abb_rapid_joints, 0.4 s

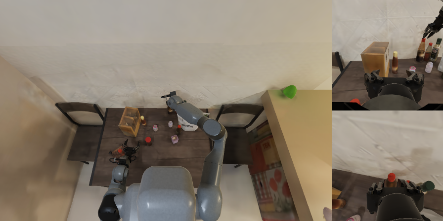R joints 37 75 -92 58 139 -31 29, 759 -48 220, 52 11 -84, 22 -97 1, 44. L joints 94 -74 -36 -132 -14 33 -1, 419 239 207, 91 -8 -40, -9 -100 -1, 89. Camera 34 -47 1394, 48 3 -88, 2 -100 -2
T_ROB_R: MoveAbsJ [36.7,74.8,-92.4,58.5,138.9,-30.8,28.9], vmax, fine, tool0;
T_ROB_R: g_MoveTo 43.6;
T_ROB_L: MoveAbsJ [94.0,-73.9,-36.1,-132.5,-13.8,33.2,-1.0], vmax, fine, tool0;
T_ROB_L: g_MoveTo 89.4;

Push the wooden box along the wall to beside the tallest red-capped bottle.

T_ROB_R: MoveAbsJ [44.7,66.4,-93.9,72.9,139.2,-28.7,29.8], vmax, fine, tool0;
T_ROB_R: g_MoveTo 71.8;
T_ROB_L: MoveAbsJ [78.5,-45.6,-24.5,-135.8,-62.0,41.9,-45.7], vmax, fine, tool0;
